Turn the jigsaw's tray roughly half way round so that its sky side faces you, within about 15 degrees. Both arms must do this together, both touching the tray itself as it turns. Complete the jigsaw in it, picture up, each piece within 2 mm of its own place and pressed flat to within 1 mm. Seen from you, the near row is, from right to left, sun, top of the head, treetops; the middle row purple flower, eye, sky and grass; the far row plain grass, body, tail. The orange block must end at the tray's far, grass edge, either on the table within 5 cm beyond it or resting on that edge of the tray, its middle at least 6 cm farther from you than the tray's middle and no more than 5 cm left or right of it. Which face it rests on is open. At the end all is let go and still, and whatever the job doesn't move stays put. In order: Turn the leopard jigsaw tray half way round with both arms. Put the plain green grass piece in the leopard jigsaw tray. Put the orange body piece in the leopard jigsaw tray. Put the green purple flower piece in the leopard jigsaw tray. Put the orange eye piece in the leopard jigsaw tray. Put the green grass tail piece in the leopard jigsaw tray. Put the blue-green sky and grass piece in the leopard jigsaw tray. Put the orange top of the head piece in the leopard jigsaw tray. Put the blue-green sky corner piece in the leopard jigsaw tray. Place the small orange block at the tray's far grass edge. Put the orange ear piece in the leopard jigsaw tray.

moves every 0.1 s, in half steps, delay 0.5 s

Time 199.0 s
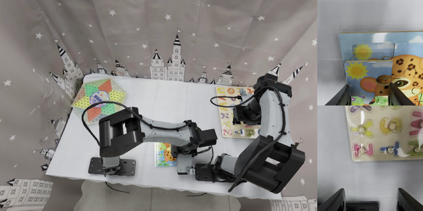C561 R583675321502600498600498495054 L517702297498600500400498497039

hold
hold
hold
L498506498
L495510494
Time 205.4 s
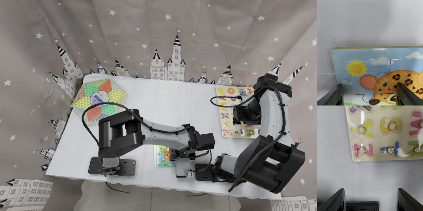C561 R583675321502600498600498495054 L516704294498600499400498496055

L497390508496482498500
L478392524487446495500
L453416537476412496500
L432448541466388497500
L431464537461378494500
L440472526463380488500
L452470525466382479500
L466472521472396477500
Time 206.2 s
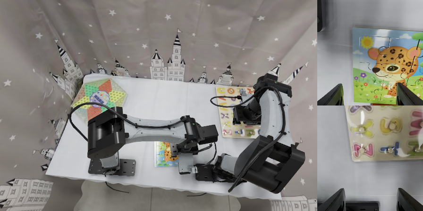C561 R583675321502600498600498495054 L515688298505600497403504477055

L478474522477406474500
L492478521484422475500
L498482522486434477500
L504486520490448481500
L506488520492458483500
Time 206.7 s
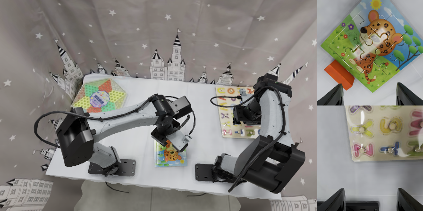C561 R583675321502600498600498495054 L501681305519598489446501416055

L510492515495470486500
L512492515495476488500
L513494511497484490500
L515496509497488490500
L515498507497494490500
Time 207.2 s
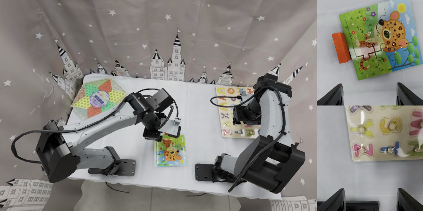C561 R583675321502600498600498495054 L497678308532595494483500401055

L515498509499496492500
L515496509499496492500
L517496508499498492500
L515498507499498494500
L511498505
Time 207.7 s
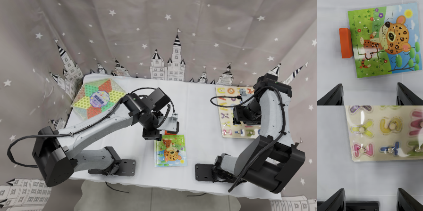C561 R583675321502600498600498495054 L496677308534594496493499400055

L506500501
hold
hold
hold
hold
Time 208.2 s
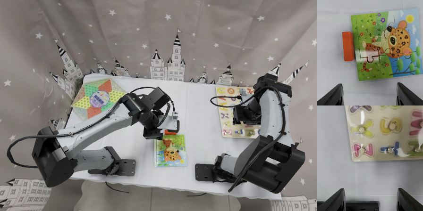C561 R583675321502600498600498495054 L498676309537593497494499400055

hold
hold
hold
hold
hold
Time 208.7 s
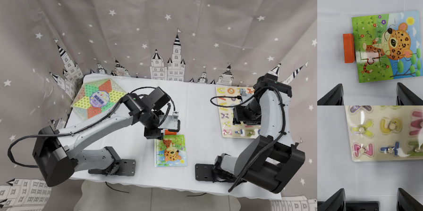C561 R583675321502600498600498495054 L498677309537593497495499400055

hold
hold
hold
hold
hold
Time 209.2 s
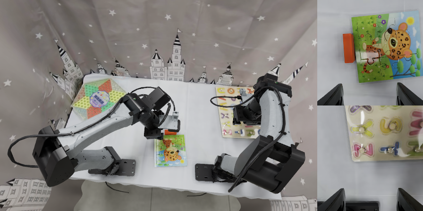C561 R583675321502600498600498495054 L498677309537593497495499400055

hold
hold
hold
hold
hold
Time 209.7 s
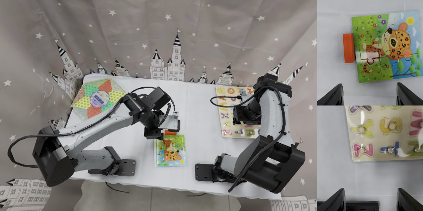C561 R583675321502600498600498495054 L498677309537593497495499400055

done
